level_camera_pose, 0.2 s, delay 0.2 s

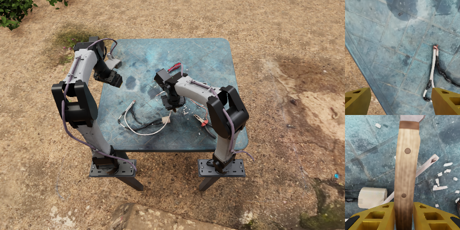R -14 792 475, -4 98 19, 95 -2 31, 16. L -313 727 573, 6 99 15, 92 0 -38, 60. Camera 885, -2 88 47, 100 2 0
R496698369496598519595498531016 L422682393506599515592500462060

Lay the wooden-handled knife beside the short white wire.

R479693376494597524596499529000
